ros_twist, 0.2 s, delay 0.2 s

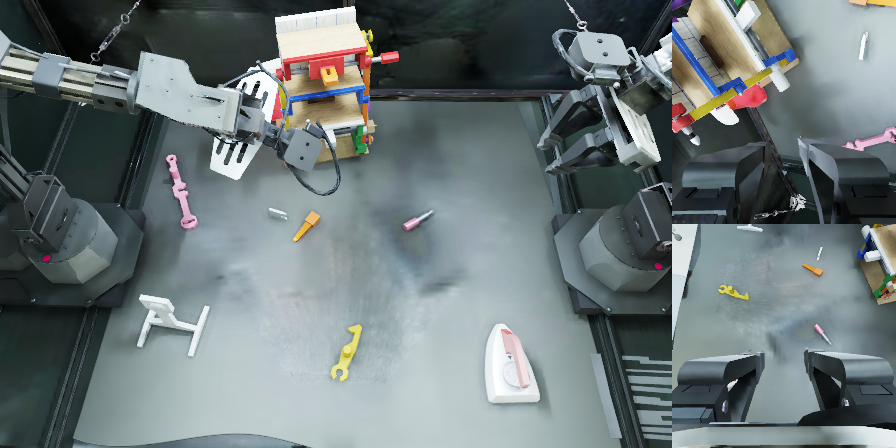R -5 -257 315, -1 60 -80, 100 0 -1, 31. L 122 154 222, 60 6 -80, -75 37 -54, 21. Camera -428 0 810, 54 2 -84, 2 -100 -1

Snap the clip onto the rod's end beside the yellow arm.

right_twist: {linear: {x: 0.000, y: 0.000, z: 0.000}, angular: {x: 0.00, y: 0.00, z: 0.00}}
right_gripper: {position: 0.032}
left_twist: {linear: {x: -0.005, y: 0.005, z: -0.026}, angular: {x: -0.54, y: 0.25, z: 1.00}}
left_gripper: {position: 0.022}
